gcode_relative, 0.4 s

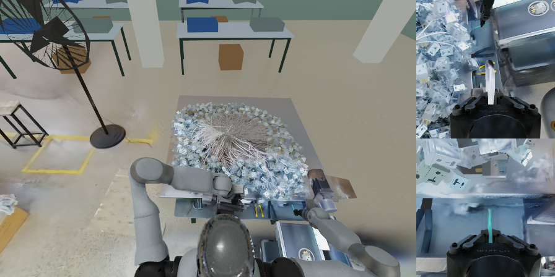R 443 -548 0, 49 -2 -87, -2 -100 1, 7. L 393 -153 227, 17 -46 -87, -96 12 -25, 14. Camera -129 46 1280, 69 0 -72, 2 -100 2

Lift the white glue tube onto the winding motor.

T1 G91 G1 X2.8 Y4.3 Z-13.0 A0.4 B-7.2 C1.0 S0.0
T2 G91 G1 X0.0 Y0.0 Z0.0 A0.0 B0.0 C0.0 S0.0
